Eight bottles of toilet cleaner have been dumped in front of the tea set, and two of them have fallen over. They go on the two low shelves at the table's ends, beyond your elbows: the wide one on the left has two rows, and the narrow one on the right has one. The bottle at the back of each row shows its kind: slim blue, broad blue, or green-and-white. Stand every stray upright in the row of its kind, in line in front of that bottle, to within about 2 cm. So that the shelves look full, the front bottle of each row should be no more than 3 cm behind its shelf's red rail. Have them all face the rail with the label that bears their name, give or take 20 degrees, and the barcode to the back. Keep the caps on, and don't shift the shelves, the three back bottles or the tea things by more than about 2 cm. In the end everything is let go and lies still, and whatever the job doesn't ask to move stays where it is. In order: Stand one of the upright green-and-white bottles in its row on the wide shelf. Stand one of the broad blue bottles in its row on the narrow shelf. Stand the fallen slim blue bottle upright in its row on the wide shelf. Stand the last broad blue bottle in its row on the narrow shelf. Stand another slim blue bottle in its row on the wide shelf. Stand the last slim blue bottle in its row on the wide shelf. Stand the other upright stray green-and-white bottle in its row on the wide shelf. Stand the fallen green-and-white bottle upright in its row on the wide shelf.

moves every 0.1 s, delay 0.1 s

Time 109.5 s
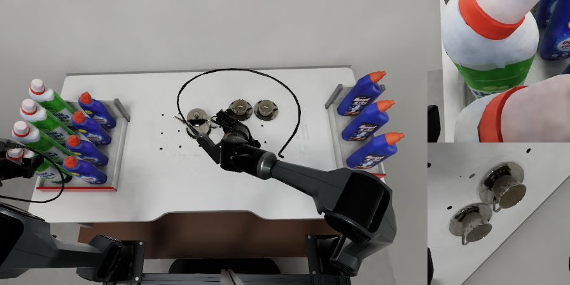C565 R516672340510575565437454562091 L364662316507575566599504485091

L499494487498500499500
L499483482
L499473477
L498467475500497504500
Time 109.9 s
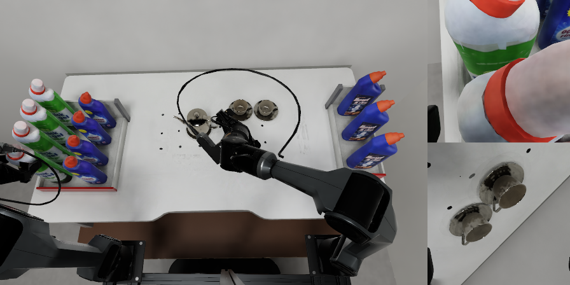C565 R516672340510575565437454562091 L363659310507576564599502486091

L499464475500495507500
L500469480500494508500
L500475484500494508500
L501484491500496505500
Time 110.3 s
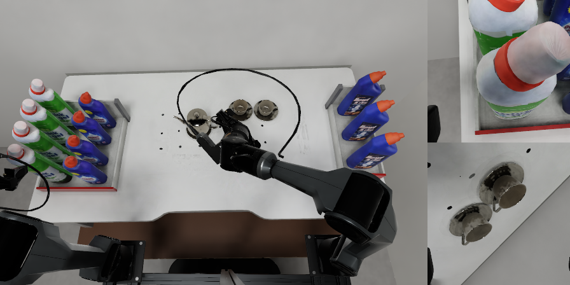C565 R516672340510575565437454562091 L362650304497576565599510492091

L502491496500498503500
L502496498
L502497499
L501497499
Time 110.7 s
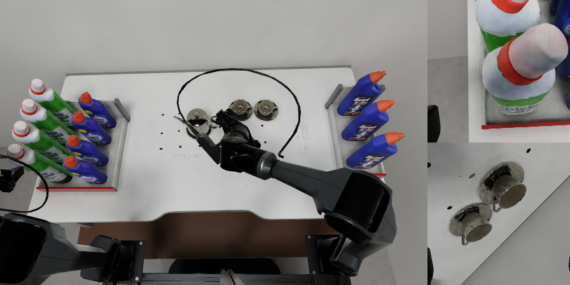C565 R516672340510575565437454562091 L362649303495576564599512493091

L501497499
L501497499
L501498499
hold
hold
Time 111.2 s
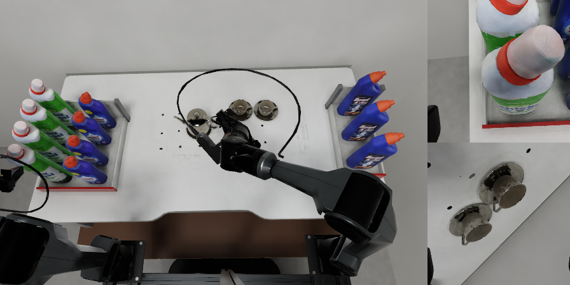C565 R516672340510575565437454562091 L362649303495576564599512493091

hold
hold
hold
hold
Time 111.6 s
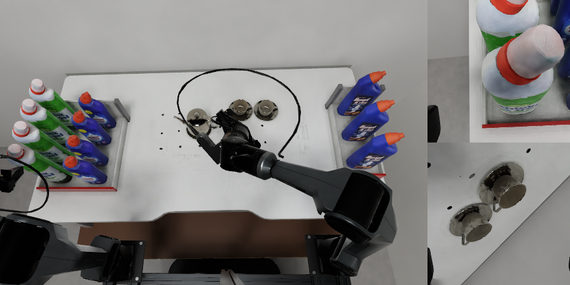C565 R516672340510575565437454562091 L362649303495576564599512494091

hold
hold
hold
hold
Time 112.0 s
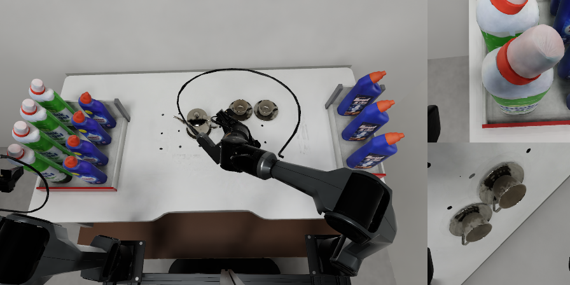C565 R516672340510575565437454562091 L362649303495576564599512494091

hold
hold
hold
hold
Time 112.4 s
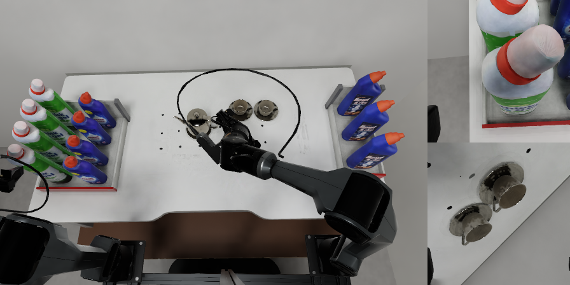C565 R516672340510575565437454562091 L362649303495576564599512494091

done
